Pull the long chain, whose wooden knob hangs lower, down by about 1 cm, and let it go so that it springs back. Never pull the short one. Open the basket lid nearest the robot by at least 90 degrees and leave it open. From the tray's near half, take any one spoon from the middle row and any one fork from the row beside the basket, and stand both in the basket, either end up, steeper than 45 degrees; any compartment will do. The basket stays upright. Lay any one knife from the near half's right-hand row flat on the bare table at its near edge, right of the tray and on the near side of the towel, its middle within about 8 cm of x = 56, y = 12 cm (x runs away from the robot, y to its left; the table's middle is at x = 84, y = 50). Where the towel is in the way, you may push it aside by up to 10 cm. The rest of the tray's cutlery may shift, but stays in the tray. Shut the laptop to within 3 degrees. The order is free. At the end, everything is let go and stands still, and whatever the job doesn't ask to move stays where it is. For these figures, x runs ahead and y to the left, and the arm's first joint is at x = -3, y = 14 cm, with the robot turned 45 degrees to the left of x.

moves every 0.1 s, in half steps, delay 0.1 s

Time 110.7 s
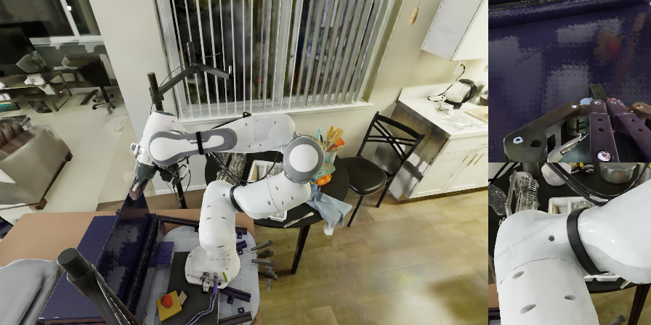C541 R399670392459583462504460408000e543608388

R404508503509504495500e394414549
R391512499511504494500e375408546
R407510501509504495500
R405520501511504492500
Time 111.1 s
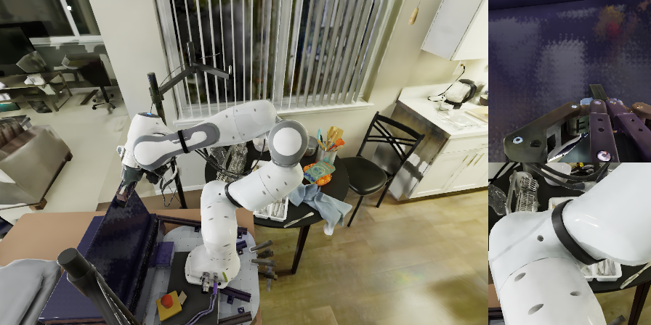C541 R389672391462586465504464407000e531598394

R403526502513504490500
R397532500513504490500
R411526500511504492500
R411534498511504492500
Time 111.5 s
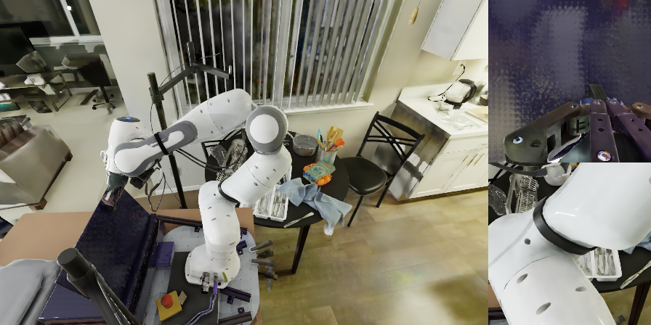C541 R379676389467589470503469405000e516589397

R409542497511504490500
R404548493511504490500
R419540497509506493500
R419548497511506492500
